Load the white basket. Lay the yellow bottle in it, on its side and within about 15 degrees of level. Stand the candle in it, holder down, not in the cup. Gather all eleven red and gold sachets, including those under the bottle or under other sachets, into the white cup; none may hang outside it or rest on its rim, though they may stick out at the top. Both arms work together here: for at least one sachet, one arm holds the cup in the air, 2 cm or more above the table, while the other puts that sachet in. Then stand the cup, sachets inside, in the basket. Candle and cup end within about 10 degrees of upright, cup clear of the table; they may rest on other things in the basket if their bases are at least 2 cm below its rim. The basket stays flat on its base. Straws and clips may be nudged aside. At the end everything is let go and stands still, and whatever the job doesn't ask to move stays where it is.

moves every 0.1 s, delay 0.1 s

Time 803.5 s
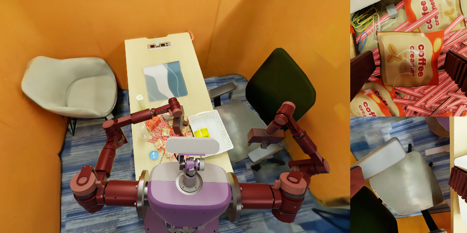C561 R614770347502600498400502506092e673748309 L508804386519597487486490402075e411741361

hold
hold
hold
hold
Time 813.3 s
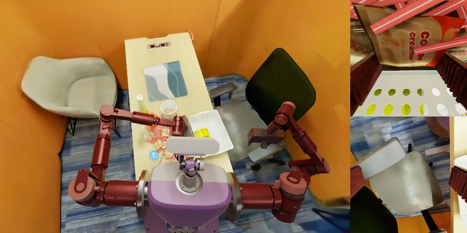C561 R614770347502600498400502506092e673748309 L525807377531595507476501597058e410716369

L500495500502499488490
L499491501504498479490
L500488501506498471490e435527479
L498489501507497468490e432544464
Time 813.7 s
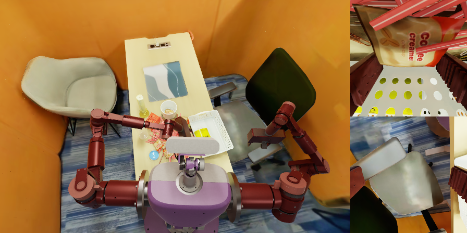C561 R614770347502600498400502506092e673748309 L526803377559580512475504597058e393727362

L498489500508496467490
L499494498505495475490
L501496498503494483490
L502493499502495491490
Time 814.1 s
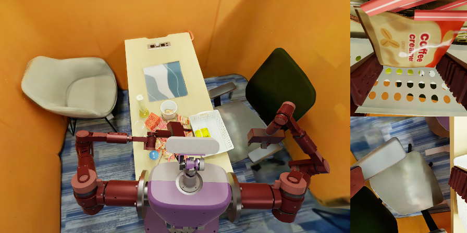C561 R614770347502600498400502506092e673748309 L526799377583552521472506596058e374747347

L502493498500497498490
L502495500
hold
hold
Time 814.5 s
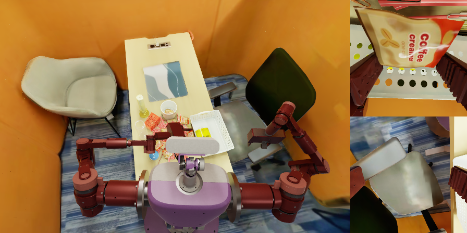C561 R614770347502600498400502506092e673748309 L527796377584548525468507595058e372755340

hold
L496492499
L492484498
L484476511490496506490
L476470522481491513490
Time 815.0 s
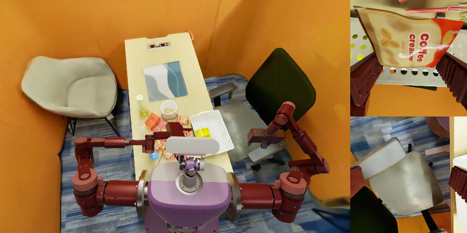C561 R614770347502600498400502506092e673748309 L523792377581554523465513593058e372745345

L467468538479487516490
L461475546478485518490
L459476548479483519490
L460475547480481519490
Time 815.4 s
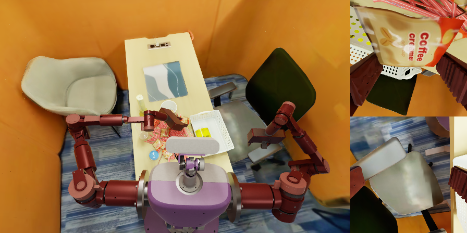C561 R614770347502600498400502506092e673748309 L509782394561577518443527578058e375717359

L461476547481480520490
L461478546483479521490e541466517
L466496539485476524490e556477517
L472515532485473527490
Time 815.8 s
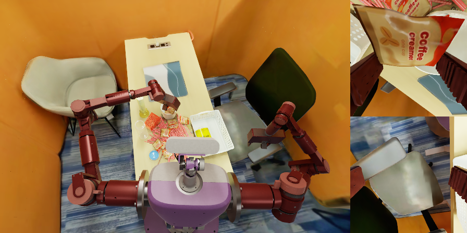C561 R614770347502600498400502506092e673748309 L490774418522597508410516541058e393698367

L486520516490482519490
L499519503496491510490
L500512500498495505490
L500503499
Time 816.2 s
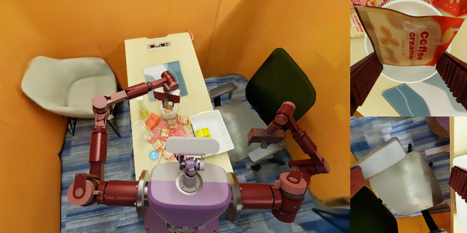C561 R614770347502600498400502506092e673748309 L486781422501600501403501523058e411695370

hold
hold
hold
L503504504
L505508508
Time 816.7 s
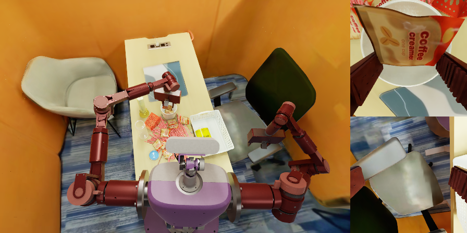C561 R614770347502600498400502506092e673748309 L486782422500600501402500522058e412696370

L503520505
L501531501
L500526499
L500517499
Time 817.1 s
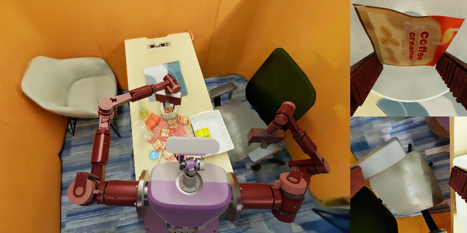C561 R614770347502600498400502506092e673748309 L487793424500600500402500522058e415701370

L500509500500501500514
L500501500500501500507
L500491500
L500484500
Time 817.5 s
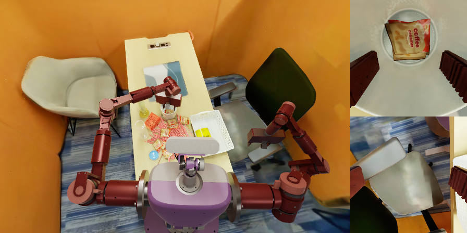C561 R614770347502600498400502506092e673748309 L487794423500600500403500522065e415701370

L502466498501508497500
L505451496502516495500
L519473479503522494460e481498499
L535499460504527493460e485514499
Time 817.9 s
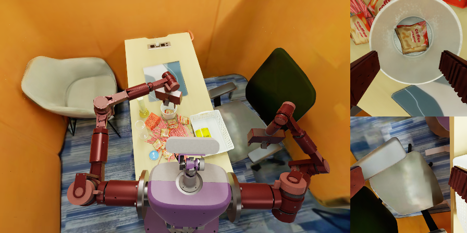C561 R614770347502600498400502506092e673748309 L490780421505600502408504539053e411697370

L540511453505528493465
L540511454505527493478
L538511454506526494495
L539511454507525494500
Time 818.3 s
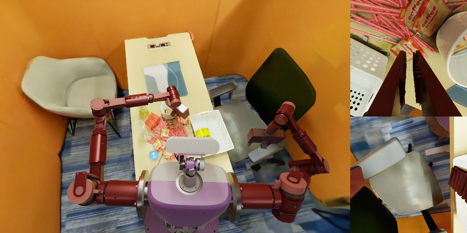C561 R614770347502600498400502506092e673748309 L506783401517598505433508574006e407702370

L535519460508527494500e505523499
L531527465509528495500e504527498
L523537481505517497500
L517543497502508498500
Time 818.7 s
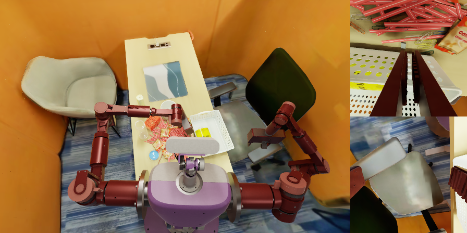C561 R614770347502600498400502506092e673748309 L520792385528596507467502594004e409710369

L511532501501503499500
L508519501
L505509500e507496501
L501502500e503493501
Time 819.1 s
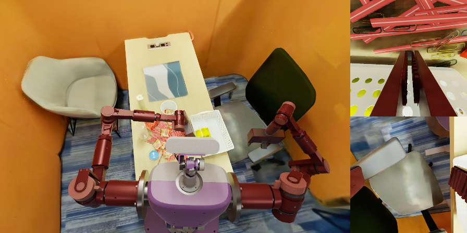C561 R614770347502600498400502506092e673748309 L525805384530595507471502596004e413717369

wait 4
L501501500
L501502500
hold
L501501500e503491502
L502502500e504489502
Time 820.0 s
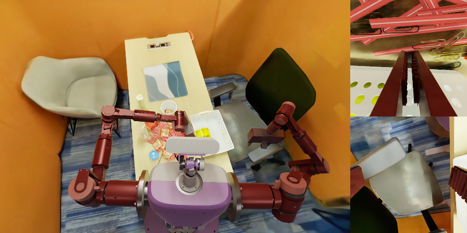C561 R614770347502600498400502506092e673748309 L525806384529595507471502596004e414716369

hold
L501502500
L500503500
L500503500
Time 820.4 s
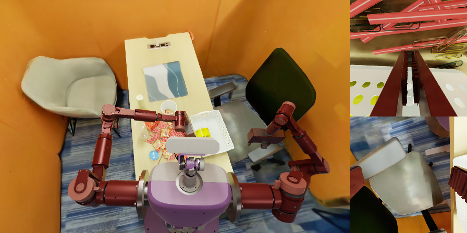C561 R614770347502600498400502506092e673748309 L525806385529595507471502596004e415713369

L500503500e504489502
L500503499e504487502
L500500500
L500500500
hold
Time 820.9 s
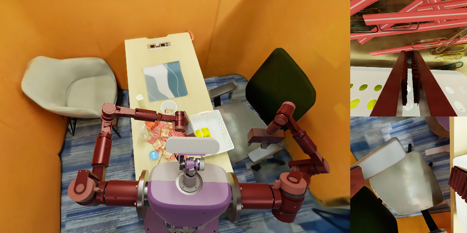C561 R614770347502600498400502506092e673748309 L525807385529595507471502596004e415711370

hold
L498501503
L496501507
L495499509
L494497509
